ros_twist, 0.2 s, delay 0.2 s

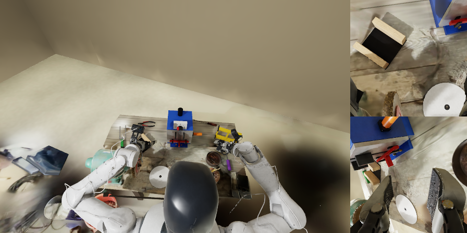R 514 -225 201, 57 48 -67, -32 -62 -72, 41. L 458 251 269, 79 -11 -60, -13 -99 2, 120. Camera -42 31 1106, 65 4 -76, 9 -100 2

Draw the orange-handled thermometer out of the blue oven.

right_twist: {linear: {x: 0.055, y: 0.061, z: -0.043}, angular: {x: 0.21, y: 0.13, z: -0.31}}
right_gripper: {position: 0.040}
left_twist: {linear: {x: 0.000, y: 0.000, z: 0.000}, angular: {x: 0.00, y: 0.00, z: 0.00}}
left_gripper: {position: 0.120}
